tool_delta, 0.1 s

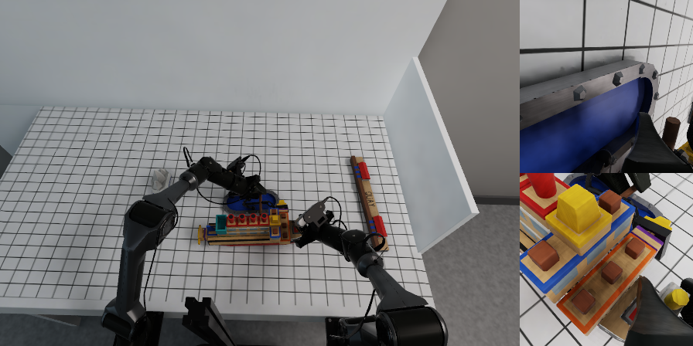R 133 876 391, -52 64 56, 73 0 68, 25. L 15 929 520, 76 65 3, 65 -76 3, 32. Camera 988, 1 84 54, 100 -2 0

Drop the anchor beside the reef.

R500500500500500500498 L501500500499500500495
